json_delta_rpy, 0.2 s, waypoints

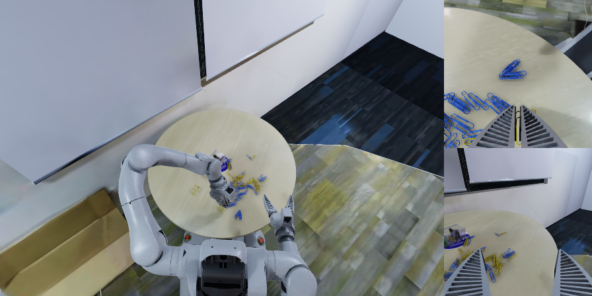R 363 -256 165, 94 1 -34, 0 -100 -1, 119. L 355 -6 43, -18 -23 -96, -79 61 0, 6. Camera -142 0 1317, 56 2 -83, 4 -100 0

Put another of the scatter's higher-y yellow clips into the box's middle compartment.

{"left": {"position": {"x": 30.2, "y": 1.3, "z": 7.2}, "rotation": {"roll": 2.0, "pitch": -1.9, "yaw": 0.0}, "grip": 0.04}}
